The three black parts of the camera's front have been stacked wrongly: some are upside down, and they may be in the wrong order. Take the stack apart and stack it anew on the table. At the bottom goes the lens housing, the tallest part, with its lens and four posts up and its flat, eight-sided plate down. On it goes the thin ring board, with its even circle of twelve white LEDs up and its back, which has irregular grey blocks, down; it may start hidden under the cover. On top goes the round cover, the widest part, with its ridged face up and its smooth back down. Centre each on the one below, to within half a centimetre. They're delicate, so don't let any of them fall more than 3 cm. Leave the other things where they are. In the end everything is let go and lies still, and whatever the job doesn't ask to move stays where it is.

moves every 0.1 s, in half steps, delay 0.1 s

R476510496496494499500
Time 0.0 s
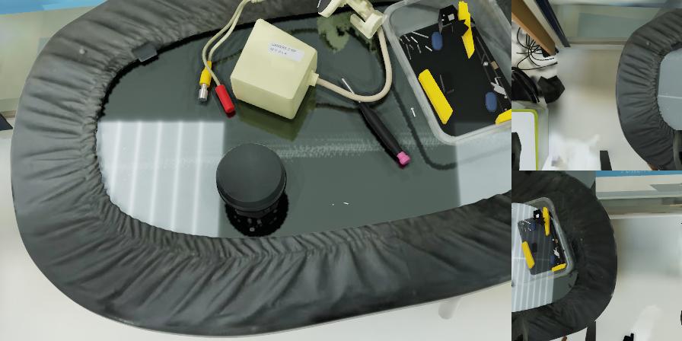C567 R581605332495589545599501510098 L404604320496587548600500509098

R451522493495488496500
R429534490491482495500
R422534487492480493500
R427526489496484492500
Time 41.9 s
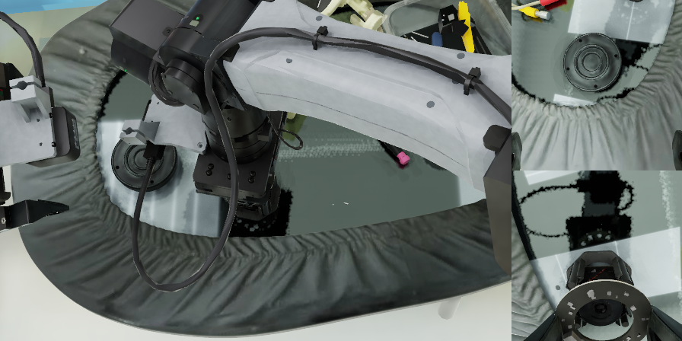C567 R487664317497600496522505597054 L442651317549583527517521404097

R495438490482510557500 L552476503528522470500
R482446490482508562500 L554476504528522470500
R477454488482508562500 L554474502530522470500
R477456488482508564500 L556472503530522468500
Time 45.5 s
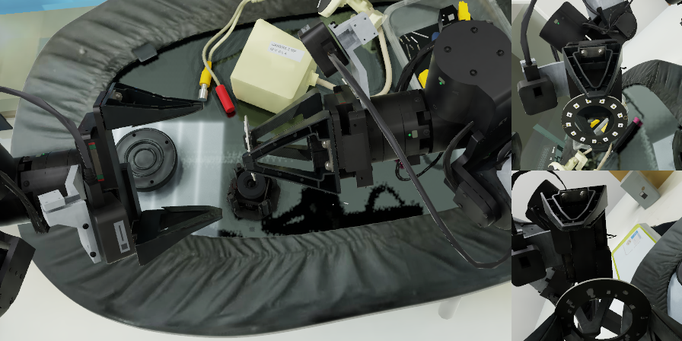C567 R487638313401503485493574567054 L480636309599500515510571430097

R509492493507500505500 L502504507
R507492492507498505500 L502504507
R507492492507498505500 L502504507
R507492492507498505500 L502504507
R507492492507500505500 L502502505
R507492492507500505500 L501500504
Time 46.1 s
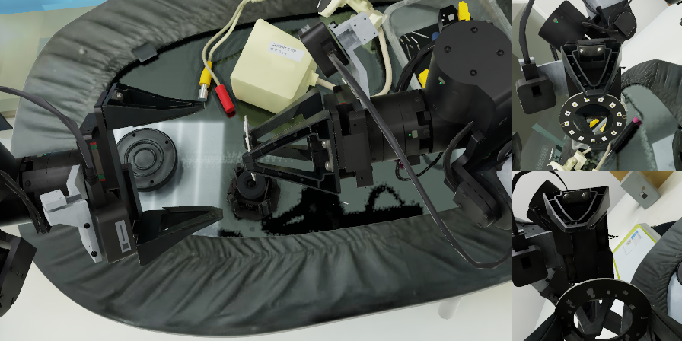C567 R487638313401503485493574566054 L480637309599500515510571430097

R507492492507500505500 L501498504
R506490494509500505500 L501500504
R506490494509500505500 L501500504
R506488496507500505500 L499500504
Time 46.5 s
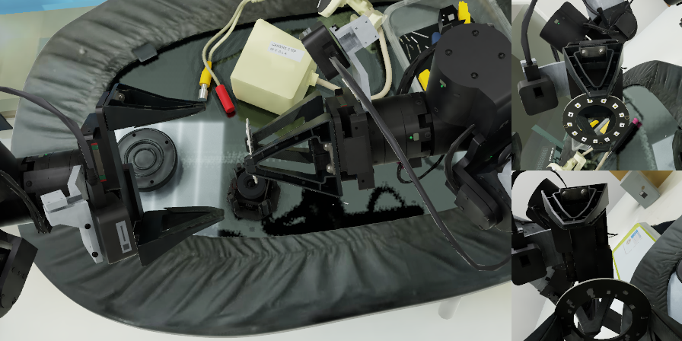C567 R488638312401503485493575566054 L481636309599500515510571430097

R505488498507500505500 L498500506
R505488498507500505500 L498500506
R505488498507500505500 L498500506
R503488497507500505500 L498500506
R503488497507498505500 L512508513500498500495
R503490497507498505500 L523514519500498500495
R503490497507500505500 L530516523500498500494
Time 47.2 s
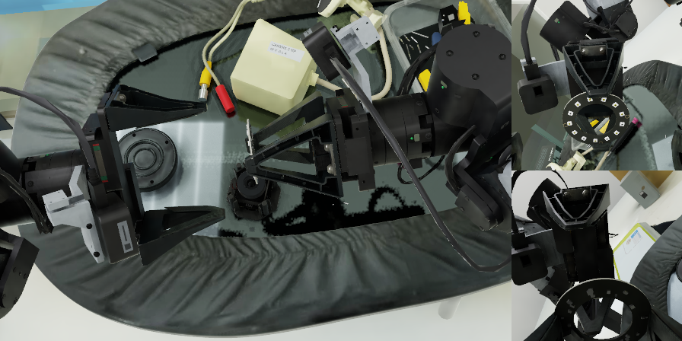C567 R488638312401503485492574566054 L483639310599501514509569428093

R503490499507500505500 L522502523504496499494
R503492499507500505500 L519490519507496498494
R503494499507500505500 L520486516507496498494
R503494499507500505500 L523488514507498498494
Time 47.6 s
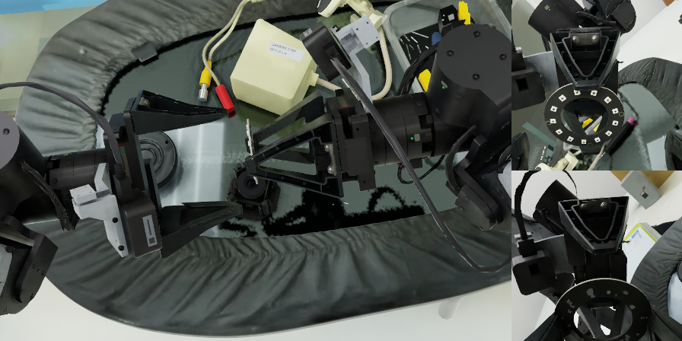C567 R488638312401503485492574567054 L485640311599501514510569428086

R503496499505500504500 L523490514505498498494
L520492516504496499494
L516492514504496499495
R502502501 L514490514
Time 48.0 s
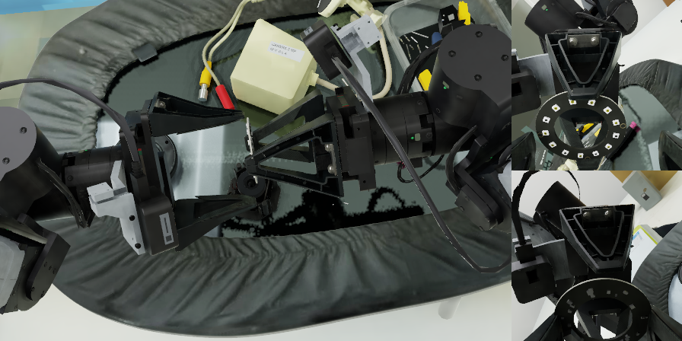C567 R488637312401502485491573568054 L488640311599501514510570429077

R500504500 L512492513
R500504500 L511494512
L507496511
L505498510
